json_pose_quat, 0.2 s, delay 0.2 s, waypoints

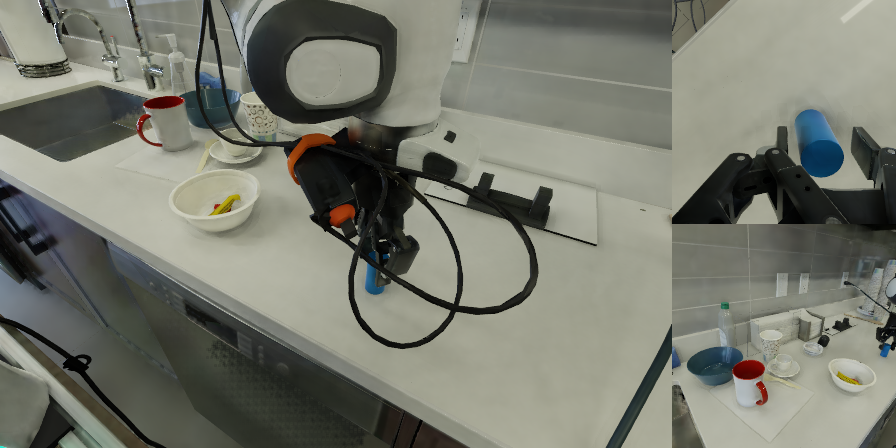R 388 -296 47, 0 1 -100, 64 77 0, 48. Camera 76 -417 383, 67 39 -63, 51 -86 1
{"arm": {"position": [0.388, -0.296, 0.047], "rotation": [0.003, -0.339, -0.941, -0.002], "gripper": 0.048}}

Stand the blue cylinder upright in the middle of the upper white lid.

{"arm": {"position": [0.390, -0.299, 0.049], "rotation": [0.000, -0.342, -0.940, -0.006]}}
